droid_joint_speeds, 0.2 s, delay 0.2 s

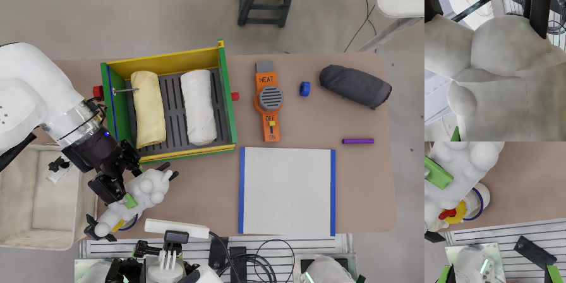R joints 1 -11 53 -94 12 101 66, 275 99 391, 10 23 -97, -18 -95 -24, 72. L joints 45 12 -59 -102 -37 68 -120, 373 160 286, -74 -48 -47, 57 -6 -82, 78. Camera 451 -5 845, 6 1 -100, -2 -100 -1

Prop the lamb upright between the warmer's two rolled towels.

[0.00, 0.43, 0.24, 0.41, -0.42, -0.24, 0.88, 0.22, -0.01, -0.14, 0.02, -0.27, -0.45, 0.27, -0.44, 0.56]
